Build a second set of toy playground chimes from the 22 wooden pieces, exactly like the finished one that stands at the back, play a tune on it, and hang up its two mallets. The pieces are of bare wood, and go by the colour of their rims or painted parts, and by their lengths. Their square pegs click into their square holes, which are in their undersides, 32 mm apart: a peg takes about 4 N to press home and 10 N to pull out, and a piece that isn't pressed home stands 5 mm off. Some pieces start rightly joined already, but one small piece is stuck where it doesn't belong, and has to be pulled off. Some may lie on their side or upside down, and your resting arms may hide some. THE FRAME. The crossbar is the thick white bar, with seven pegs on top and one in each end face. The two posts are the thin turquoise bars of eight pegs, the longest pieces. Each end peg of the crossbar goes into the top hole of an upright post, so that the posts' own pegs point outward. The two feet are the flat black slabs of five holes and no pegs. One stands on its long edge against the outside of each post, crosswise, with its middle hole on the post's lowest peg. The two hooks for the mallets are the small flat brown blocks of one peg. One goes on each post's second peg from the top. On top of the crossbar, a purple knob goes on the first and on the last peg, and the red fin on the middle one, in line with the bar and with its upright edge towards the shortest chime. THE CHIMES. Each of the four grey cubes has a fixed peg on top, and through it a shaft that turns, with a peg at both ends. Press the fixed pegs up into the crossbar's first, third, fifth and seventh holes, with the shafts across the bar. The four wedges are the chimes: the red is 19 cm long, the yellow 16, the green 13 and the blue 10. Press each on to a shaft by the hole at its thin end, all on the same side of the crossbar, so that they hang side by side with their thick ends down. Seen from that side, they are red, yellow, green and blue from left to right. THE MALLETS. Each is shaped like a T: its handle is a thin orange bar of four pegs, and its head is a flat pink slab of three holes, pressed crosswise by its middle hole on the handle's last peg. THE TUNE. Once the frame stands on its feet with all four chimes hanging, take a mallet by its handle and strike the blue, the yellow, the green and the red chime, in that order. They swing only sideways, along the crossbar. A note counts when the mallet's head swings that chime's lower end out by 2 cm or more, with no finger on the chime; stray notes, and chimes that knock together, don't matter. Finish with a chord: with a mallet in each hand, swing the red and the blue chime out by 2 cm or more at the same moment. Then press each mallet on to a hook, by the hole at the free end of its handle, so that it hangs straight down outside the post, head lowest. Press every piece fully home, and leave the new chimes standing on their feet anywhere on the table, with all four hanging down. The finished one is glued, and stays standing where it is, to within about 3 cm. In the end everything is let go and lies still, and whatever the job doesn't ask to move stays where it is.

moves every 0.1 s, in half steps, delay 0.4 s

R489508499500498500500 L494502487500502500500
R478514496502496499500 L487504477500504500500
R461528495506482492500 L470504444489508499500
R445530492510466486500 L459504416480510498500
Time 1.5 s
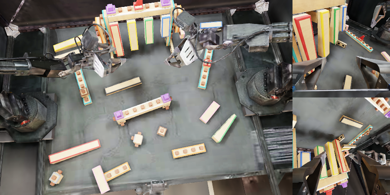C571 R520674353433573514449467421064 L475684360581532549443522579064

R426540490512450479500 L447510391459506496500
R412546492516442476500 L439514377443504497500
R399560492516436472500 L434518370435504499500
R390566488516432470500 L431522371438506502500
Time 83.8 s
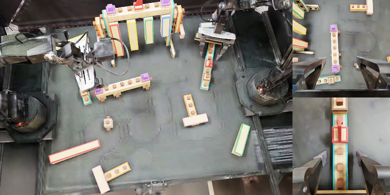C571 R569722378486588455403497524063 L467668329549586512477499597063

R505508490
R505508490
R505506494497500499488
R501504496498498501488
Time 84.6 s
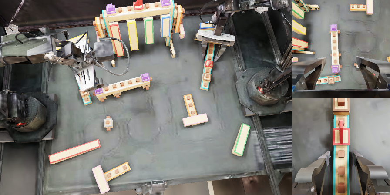C571 R569724377487587453403498523044 L467668329549586513477499597063

R498498501500500500460
R499500503500500500460
R498498501500500500470
R500500500500500500470
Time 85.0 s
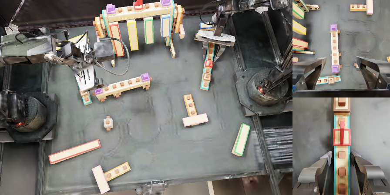C571 R569724377487587453403498523040 L467668329549586513477499597063

R500500500500500500470
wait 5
R500488500 L511504503
R500474500 L523510507
R497456499500508500490 L551526518501498497500
R494442500503518501490 L578534528
R481444491503538501490 L600544538
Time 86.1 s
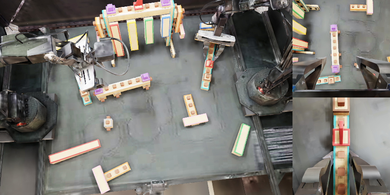C571 R569724377487587453403498523031 L467668329549586512477499597063

R471450482503552503490 L612550545501496497500
R456464466501566504490 L619554545
R443474457501574504490 L621556546
R434494449501578504490 L624556548500498494500
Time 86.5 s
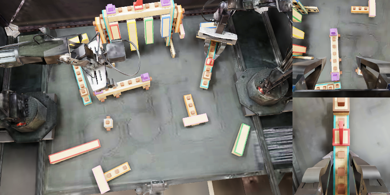C571 R568717376484587454405499531031 L476674332549586513476499597063

R432508448501578504490 L624554548500498494500
R445524456503570503490 L624556548500498494500
R456534466503562503490 L621556546
R473538481501552502490 L618554543503498495500
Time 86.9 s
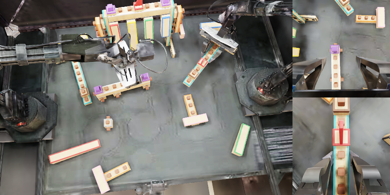C571 R562712368467587465426499567031 L496685339548586514475499597063

R483538493501542502490 L614550544503498495500
R495534497500524500490 L601544536502498493500
R500532500499510498490 L588538534502498493500
R503530501 L570532529502496493500
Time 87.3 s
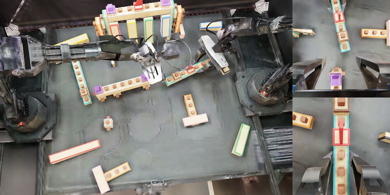C571 R553716359454587483460497591031 L517698347549586514474499596063

R503530501 L558530524501496496500
R504524501 L536508516
R503514501 L520488511
R504508499 L511474509502498493500
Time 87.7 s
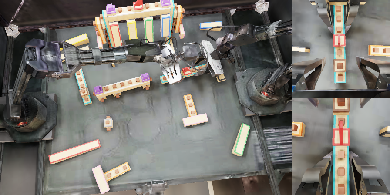C571 R551721358451587489473496596031 L533711352549586515473499596063

R504506499 L509472508502500493500
R504506499 L506472506502500493500
R504506499 L506472506
R503506497 L506472506
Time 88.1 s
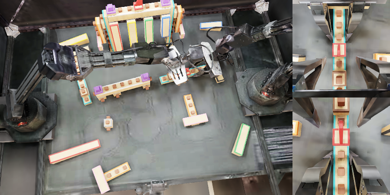C571 R551723358451587490473496596031 L538717354549586515472499596063

L505476503
L504476501
L503482501
L501490502
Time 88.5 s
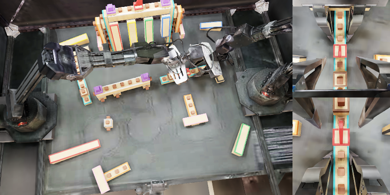C571 R551724358452587490474497596031 L538716354550585515472499596063

hold
hold
hold
hold
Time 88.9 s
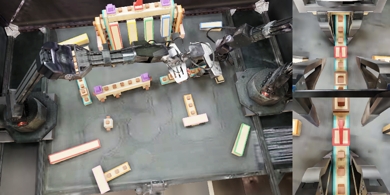C571 R551724358452587489473497596031 L539713355551584516472499596063

L504506499
L509514501
L511524503
L513532502
L511542503
L508542504
L509540501
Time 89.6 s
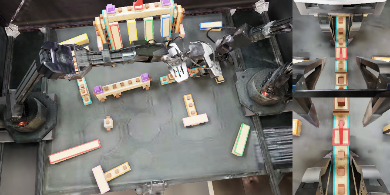C571 R551724358452587489473497596031 L539712355552584516472499596063

L507540502
L506542500
L504538499
L502532499500500506488
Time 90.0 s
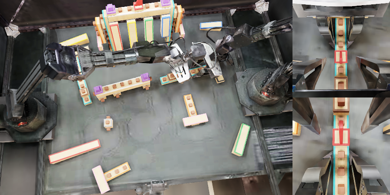C571 R551724358452587489473497596031 L541715355553583516472499596063

L500526500499500504488
L497524499499500504492
L497524499
L497524499
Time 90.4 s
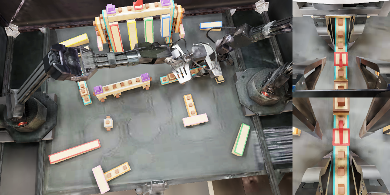C571 R551724358452587489473497596031 L543717356553583516472499596061

L497520499
L499512498
L501504497500500500489
L502502499500500500489
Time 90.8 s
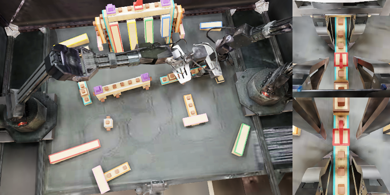C571 R551724358452587489473497596031 L543718356552584516472499596052

L499502498500500500493
hold
hold
hold
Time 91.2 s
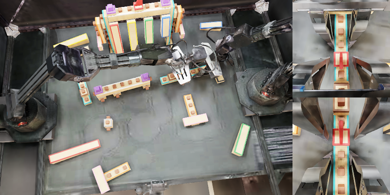C571 R551724358452587489473497596031 L543720356551584516472498596045

hold
L497502499500500500460
L497502497501500502460
L497502499501500502471
L497502499501500502471
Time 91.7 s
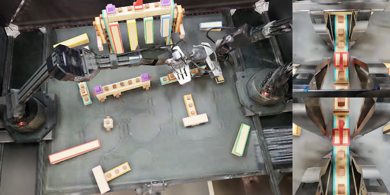C571 R551724358452587489473497596031 L543720356551584516472498596041

L498500501501500502471
hold
hold
hold
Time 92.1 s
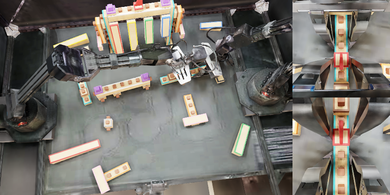C571 R551724358452587489473497596031 L543720356551584517472498596031

hold
hold
hold
hold
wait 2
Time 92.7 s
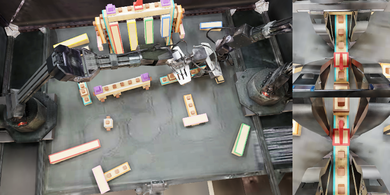C571 R551724358452587489473497596031 L543720356551584517472498596030

hold
R504502501
R506504498499500498490 L499500498
R508506498 L504488501
R509510495499500496490 L509478501501500496490
R513512494 L517464501503500491490
R516514491498498494490 L523454501504498486490
R516514491498498494490 L521454502505498488490
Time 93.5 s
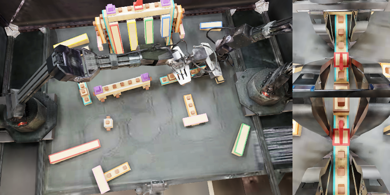C571 R551724358452587489473497596031 L543720356551585517472498596030

R517514493498500494490 L526444502503496484490
R515514493498500494490 L530438501503496482490
R515514493498498494490 L528436504503496482490
R515514493498498494490 L528436502503502482490
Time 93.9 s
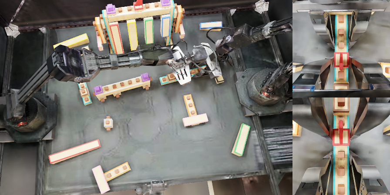C571 R551724358451587489473497596031 L542720356550585517472497596030

R515514495498500494490 L528436502503506482490
R515514495498500494490 L526434502503510484490
R513514496498500494490 L526428504503510482490
R513514494498500494490 L530426501505506482490
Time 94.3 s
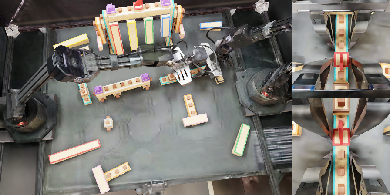C571 R551724357452587489473497596031 L543720356550585518471497596031

R514514491500498494490 L532420501507502481490
R515514493500498494490 L535414499506498479490
R514514491500496494490 L535414499506498479490
R515514493500498494490 L535412499506500479490
